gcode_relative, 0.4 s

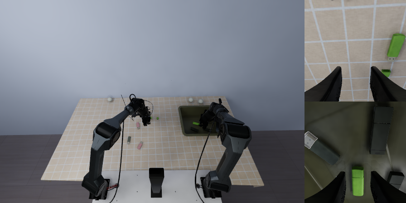R 381 -346 37, 9 11 -99, -94 33 -5, 33. L 388 38 67, -1 -26 -96, 100 -3 0, 33. Camera -70 9 866, 62 0 -78, -1 -100 -1

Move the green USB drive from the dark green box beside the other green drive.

T1 G91 G1 X-0.5 Y-1.5 Z-10.4 A0.0 B0.0 C0.0 S33.7
T2 G91 G1 X0.0 Y0.0 Z0.0 A0.0 B0.0 C0.0 S33.6
